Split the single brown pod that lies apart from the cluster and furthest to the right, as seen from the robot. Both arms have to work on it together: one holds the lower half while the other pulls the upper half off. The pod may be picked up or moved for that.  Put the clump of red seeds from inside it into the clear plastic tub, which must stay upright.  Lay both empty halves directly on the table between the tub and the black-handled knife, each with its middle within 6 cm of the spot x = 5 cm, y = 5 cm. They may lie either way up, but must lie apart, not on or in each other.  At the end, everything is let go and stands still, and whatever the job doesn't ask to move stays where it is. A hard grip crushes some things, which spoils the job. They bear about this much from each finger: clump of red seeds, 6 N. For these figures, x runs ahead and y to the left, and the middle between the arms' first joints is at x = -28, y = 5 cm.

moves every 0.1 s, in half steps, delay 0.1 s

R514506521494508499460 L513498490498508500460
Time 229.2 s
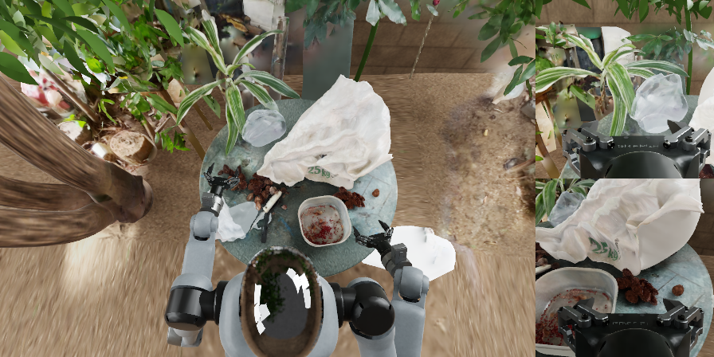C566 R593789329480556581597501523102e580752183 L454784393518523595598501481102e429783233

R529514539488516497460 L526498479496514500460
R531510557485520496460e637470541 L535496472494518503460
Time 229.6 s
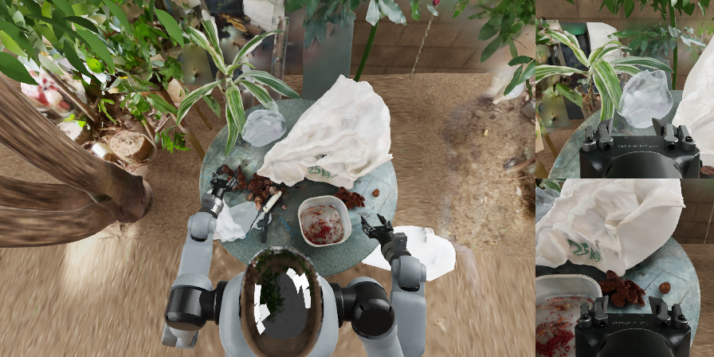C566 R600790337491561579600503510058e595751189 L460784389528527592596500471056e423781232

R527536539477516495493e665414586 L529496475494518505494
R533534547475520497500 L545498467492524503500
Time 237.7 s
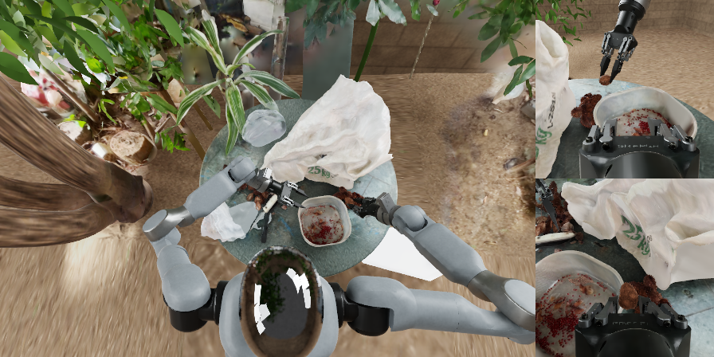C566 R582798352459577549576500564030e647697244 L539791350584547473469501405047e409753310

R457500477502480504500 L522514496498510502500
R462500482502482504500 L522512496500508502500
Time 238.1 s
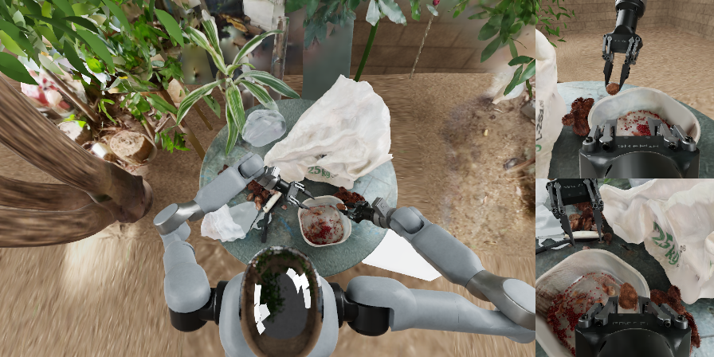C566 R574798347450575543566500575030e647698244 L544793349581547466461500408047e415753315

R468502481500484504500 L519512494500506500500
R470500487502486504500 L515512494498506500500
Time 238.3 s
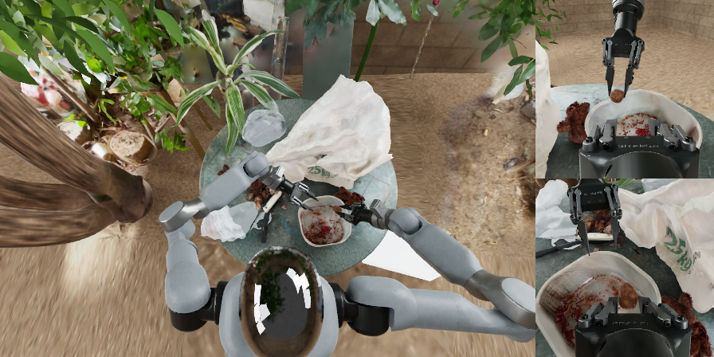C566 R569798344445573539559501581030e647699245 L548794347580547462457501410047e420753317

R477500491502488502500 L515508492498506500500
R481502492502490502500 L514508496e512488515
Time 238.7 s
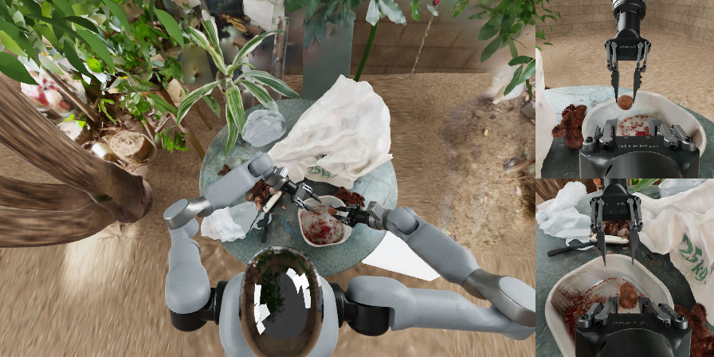C566 R565799342440572536552501585030e647701246 L551795346578547459454500411047e423753319

R489500495500494500500 L506506497
R487500495502494500500 L509506495500502500500
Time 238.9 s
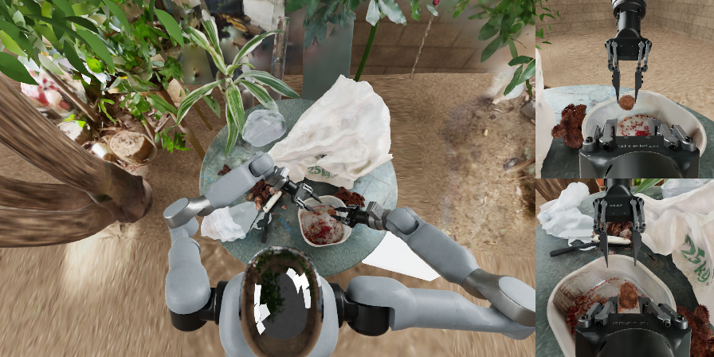C566 R564799341440572535551501586030e647701246 L551796346578547459454500411047e423752320

R486498498502494502500 L509506493
R483496496502494502500 L509508493
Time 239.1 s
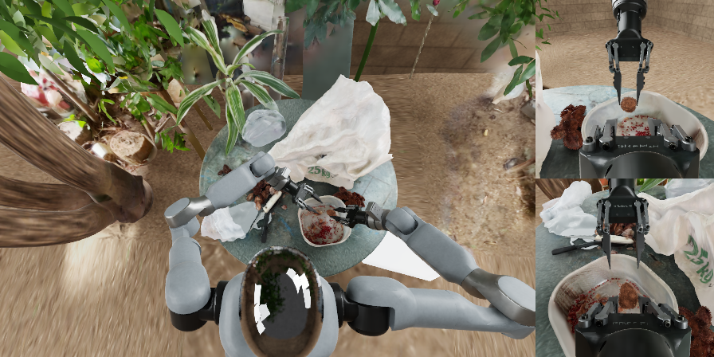C566 R563799341439572534549501587030e647702246 L552796345578547459453500412047e424752320

R490498497 L506506495
R494498499 L504504498e503490508
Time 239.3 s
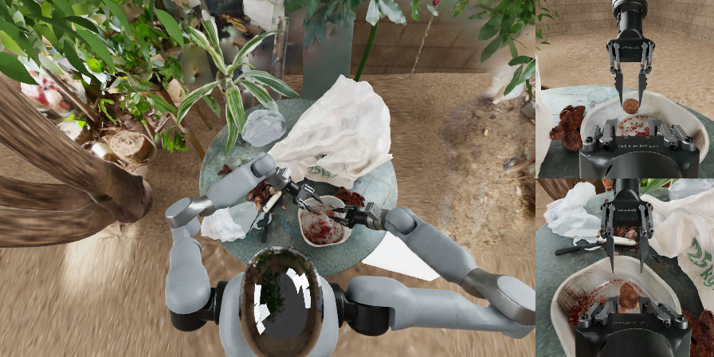C566 R562799340438571533548501588030e647702246 L553796345578547459453500412047e424752320

R494498499 Le501490508
R496498500 L498502502
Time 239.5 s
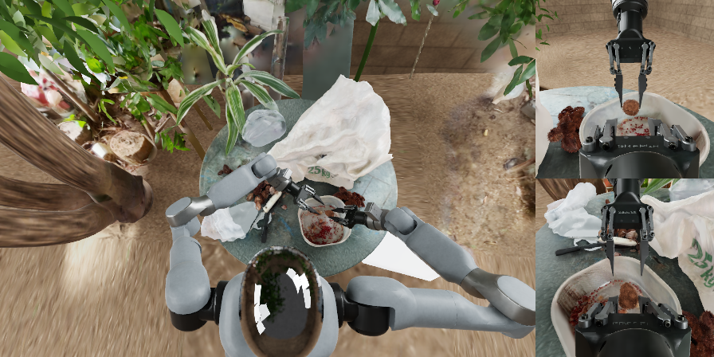C566 R562799340438571533548500588030e647702246 L553797344578547458453500412047e424752320

hold
hold
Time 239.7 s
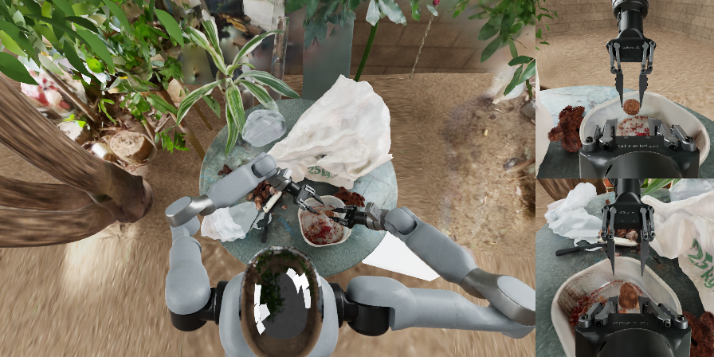C566 R561799340438571533547500588030e647702246 L553797345578547458453500412047e424751321

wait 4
L513508492
L524514485
L522514483
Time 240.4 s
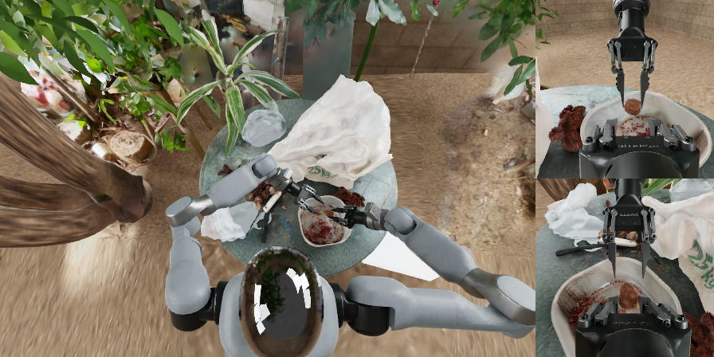C566 R561799340438571533547500588030e647702246 L555797344578547459453500412047e425752321

L517512488500502500500
L517510492
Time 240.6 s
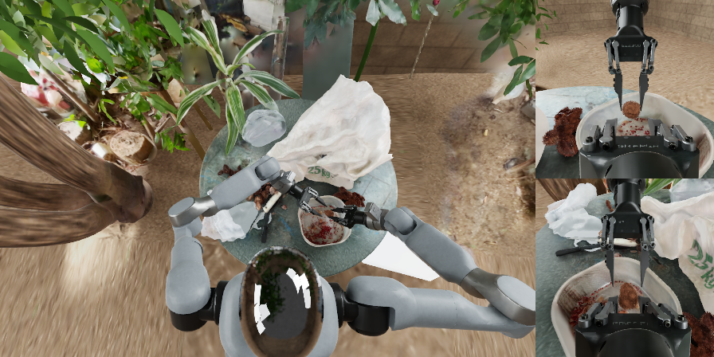C566 R561799340438571533547500588030e647702247 L557799342578547458452500412047e427753320

L517508492
L513508492
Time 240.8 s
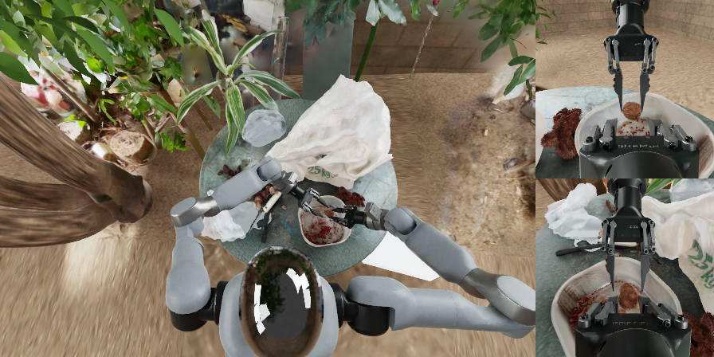C566 R561799340438571533547500588030e647702247 L558799342577547458452500412047e428753321

L511508495
L511506493
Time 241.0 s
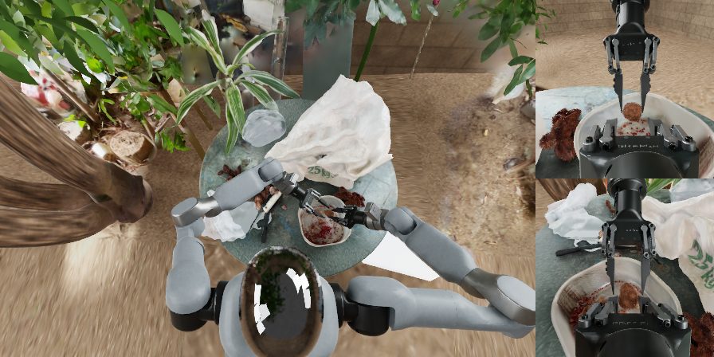C566 R561799340438571533547500588030e647702247 L559800341577547458452500412047e428753321

L511506493
L509506495
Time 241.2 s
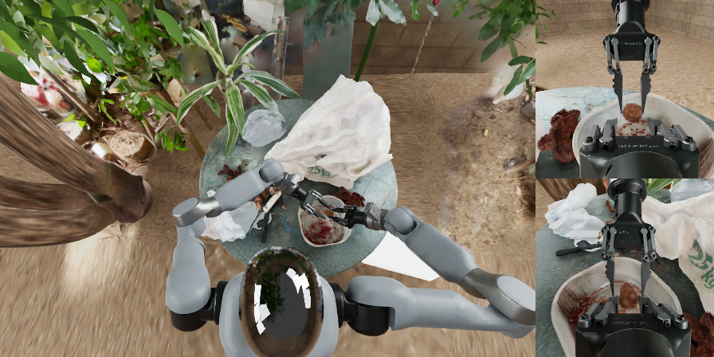C566 R561799340438571533547500588030e647702247 L560801341577547458452500412047e429754320

L508504495
L504504500
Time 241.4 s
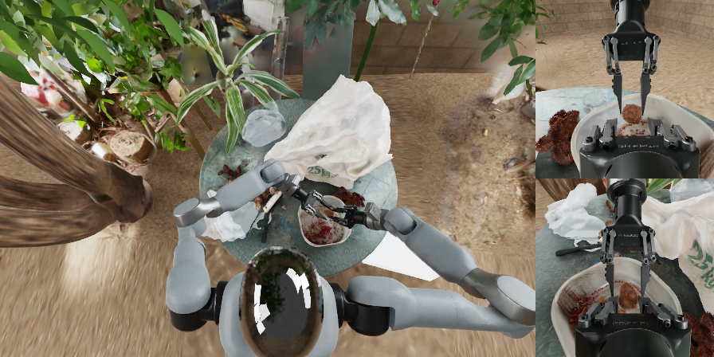C566 R561799340438571533547500588030e647702247 L561801340577547458452500412047e430754320

L502502498500500500494
L502502498500500498494
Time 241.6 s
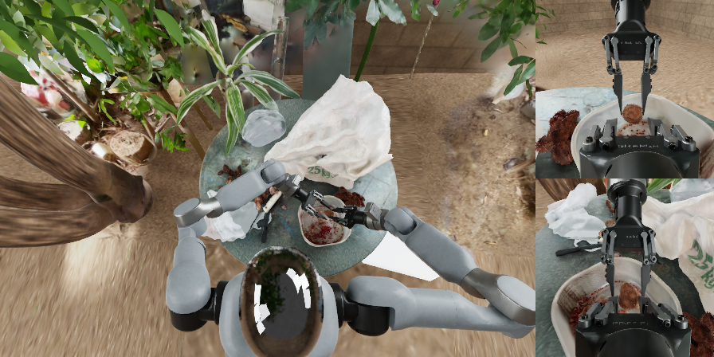C566 R561799340438571533547500588030e647702247 L561801340577547458452500412047e430754320

L502500500500500498488
L502500500500500500488e499492506
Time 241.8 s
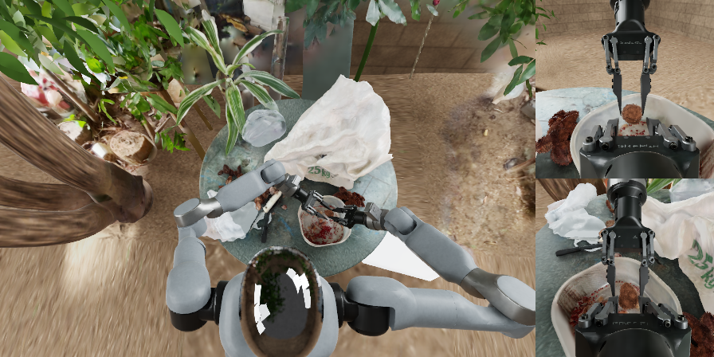C566 R561799340438571533547500588030e647702247 L561802340578547458452500412041e430754320

L502498500500500500488e499490508
L500500500500500500488
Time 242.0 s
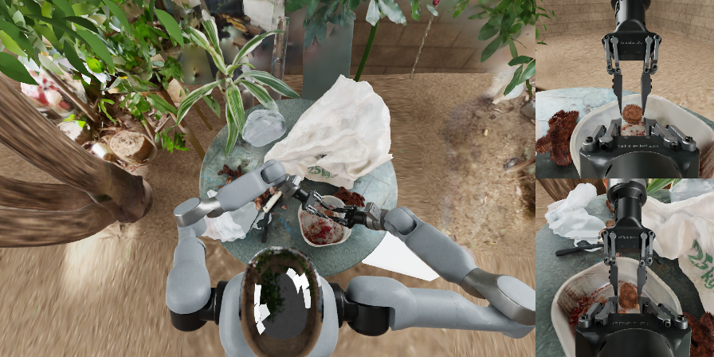C566 R561799340438571533547500588030e647702247 L562802340578547458452500412032e430754321

L500500500500500500488
L500500500500500500488
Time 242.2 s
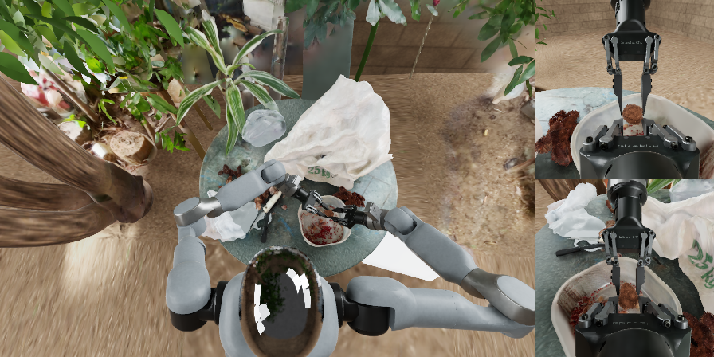C566 R561799340438571533547500588030e647702247 L562802340578547458452500412028e430753321

L500500500500500500494
L500500500500500500494
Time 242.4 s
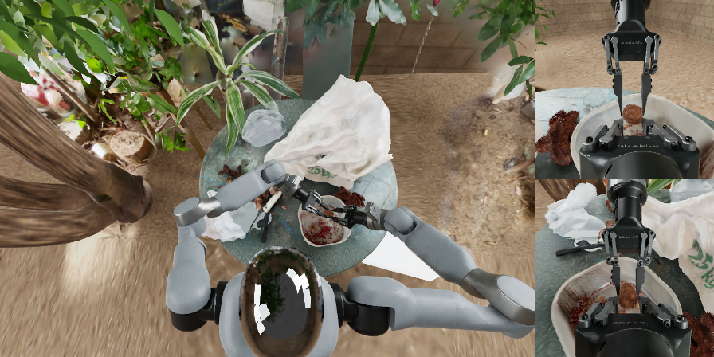C566 R561799340438571533547500588030e647702247 L562802340578547458452500412028e430753321

L500500500500500500494
L500500500500500500504
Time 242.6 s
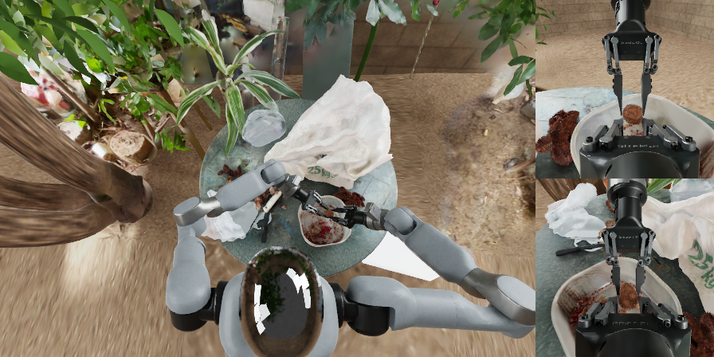C566 R561799340438571533547500588030e647702246 L562802340578547458452500412028e430753321

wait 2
R502494498
R506486495
R509474495
R513466494 L496504502
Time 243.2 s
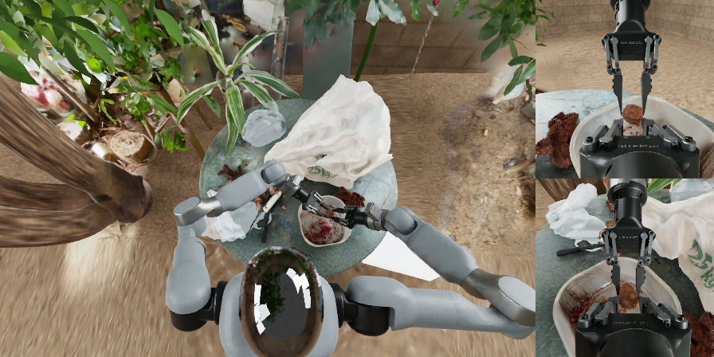C566 R562798340438571533547500588030e647701246 L562801339578546457452501412028e430753321

R519452494498506496500 L500518498509496505500
R527444493495514491500 L513520487519494506500
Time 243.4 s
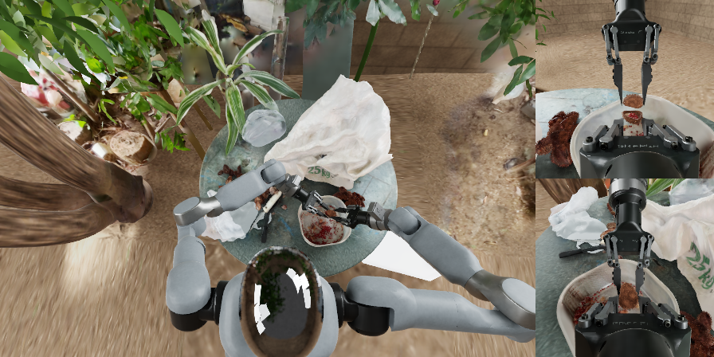C566 R563794339438572533548501588030e647697244 L562802340578548459453502412028e429753321

R526446495495518489500 L523524469527498507500
R522454498495518491500 L524530467531498509500
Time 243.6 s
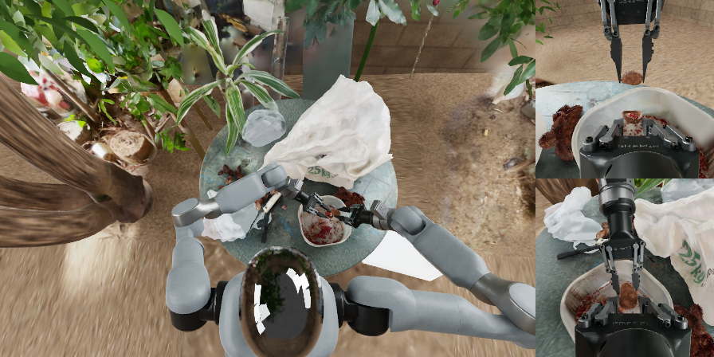C566 R566788338443575535554501584030e646691241 L563805340577553466455508411028e428754320

R516464498495514492500 L521538469532498513500
R514474500497510492500 L515540470528498513500
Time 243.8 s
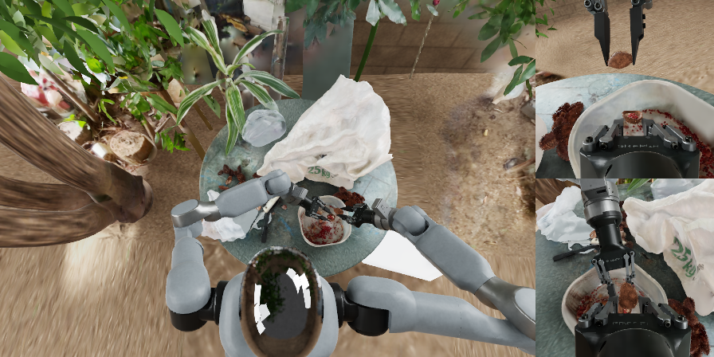C566 R568784338448577536559502581030e645687238 L565810338575561474456516412028e427754320

R508484501500506496500 L512522479517500508500
R502492500 L508520483513502507500
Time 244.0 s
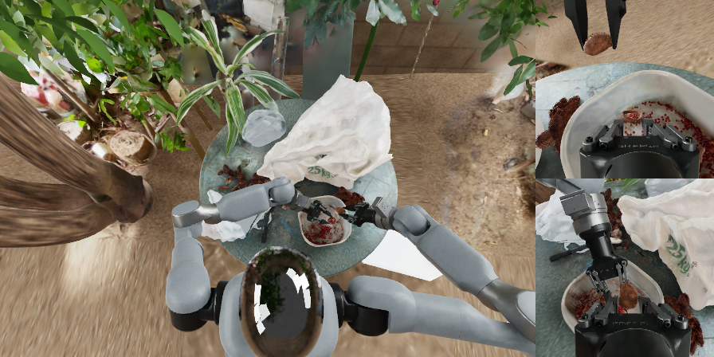C566 R569782338451579537561501579030e645686237 L566814336572566480456522413028e427754320

L506524495513500507500
L505522491511500507500
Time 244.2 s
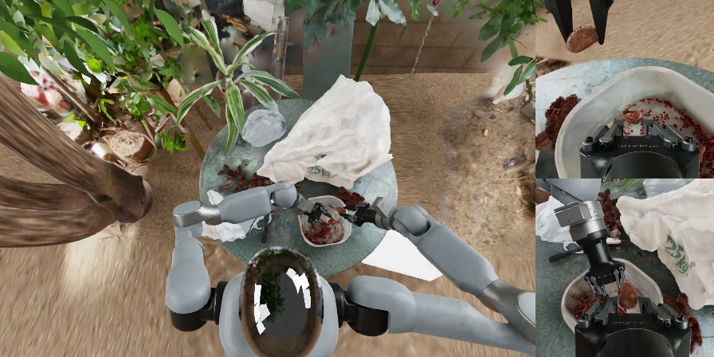C566 R569782338451579538562501579030e645685237 L566816335571569484456525414028e428754320

L505516493509500505500
L505508491
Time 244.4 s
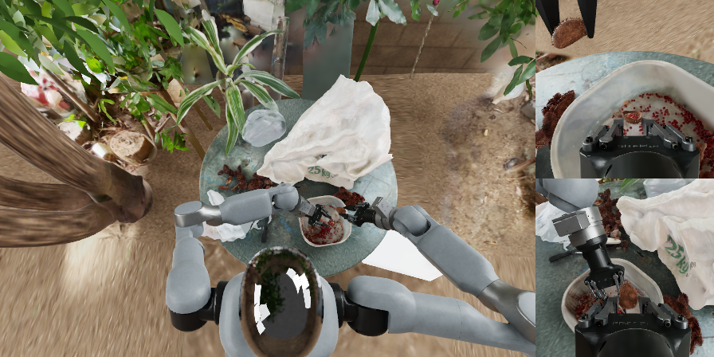C566 R569782338451579537562501579030e645685237 L566819335569571486455527415028e428754320

Re499490506 L503502494534534494500
Re499488506 L502498496565568489500
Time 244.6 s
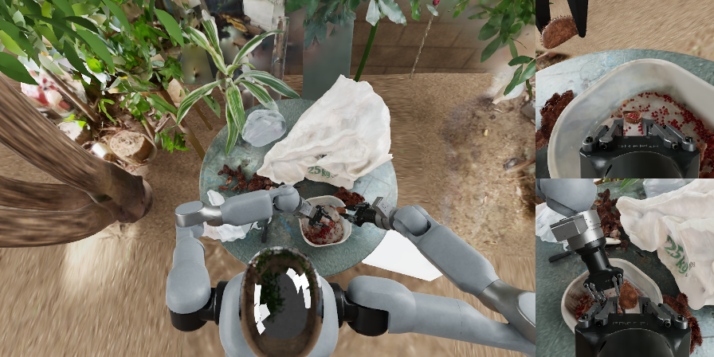C566 R570782338451579538562501579030e645685237 L567820335568572488451533419028e429753321

L500496496573580488500
L500498496573578488500
